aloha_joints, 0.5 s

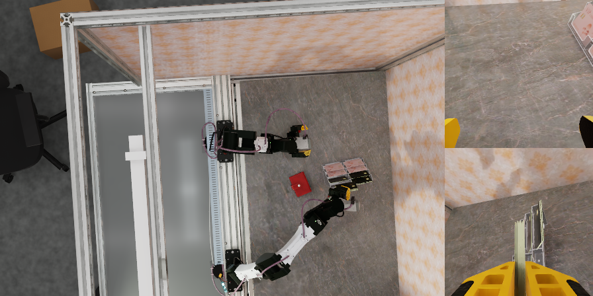R joints 38 123 103 -11 11 35, 504 55 203, 78 38 -49, 16 -89 -42, 7. L joints -5 87 21 39 -13 -4, 371 286 80, 89 9 -46, 8 -100 -6, 93. Camera -54 286 2000, 2 -1 -100, 100 -7 2
[-0.082, 1.523, 0.368, 0.680, -0.222, -0.063, 1.00, 0.669, 2.146, 1.806, -0.185, 0.195, 0.613, 0.08]

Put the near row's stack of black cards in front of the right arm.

[-0.082, 1.523, 0.368, 0.680, -0.222, -0.063, 1.00, 0.644, 2.120, 1.767, -0.162, 0.172, 0.601, 0.00]
